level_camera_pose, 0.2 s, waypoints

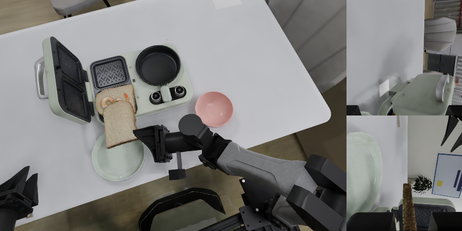R -110 605 152, -97 24 -8, -23 -97 -8, 7. L -361 546 30, -29 47 83, -12 -88 45, 32. Camera 744, -1 95 32, 100 1 0
R472651288403524492477403492007 L410637257471547583488412545032

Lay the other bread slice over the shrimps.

R468653301403526498474403498000 L410637257471547584488412545032
